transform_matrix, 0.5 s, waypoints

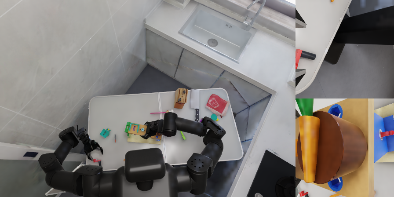R 287 -7 171, 4 53 -85, -95 27 12, 76. L 146 345 89, -68 -30 -66, -46 88 7, 69. Camera 76 -20 1373, 35 -2 -93, -8 -100 0
right matrix: -0.296 -0.954 0.043 0.287 -0.804 0.273 0.528 -0.007 -0.515 0.122 -0.848 0.171; gripper: 0.076
left matrix: -0.564 -0.462 -0.684 0.146 -0.356 0.884 -0.304 0.345 0.745 0.072 -0.663 0.089; gripper: 0.069

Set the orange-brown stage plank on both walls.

right matrix: -0.125 -0.989 0.077 0.285 -0.845 0.147 0.514 -0.010 -0.520 0.000 -0.854 0.162; gripper: 0.064
left matrix: -0.718 -0.330 -0.613 0.138 -0.294 0.942 -0.163 0.361 0.631 0.063 -0.773 0.078
